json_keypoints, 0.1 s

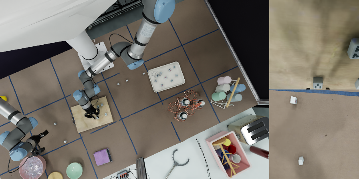R 425 -621 146, -26 -2 -97, 7 -100 0, 88. L 487 -199 50, 66 -1 -75, 1 100 -1, 29. Camera 521 155 1396, -8 4 -100, 42 91 0
{"right": {"points": [455.5, -619.0, 261.8, 420.9, -567.5, 145.9, 428.4, -674.8, 145.9]}, "left": {"points": [408.2, -197.9, 140.2, 487.6, -174.7, 49.9, 487.1, -223.3, 50.2]}}

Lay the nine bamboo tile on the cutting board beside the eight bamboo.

{"right": {"points": [455.3, -619.2, 261.8, 420.9, -567.6, 145.8, 428.3, -674.9, 145.8]}, "left": {"points": [400.8, -145.8, 175.0, 473.0, -119.0, 79.8, 474.8, -167.7, 79.9]}}
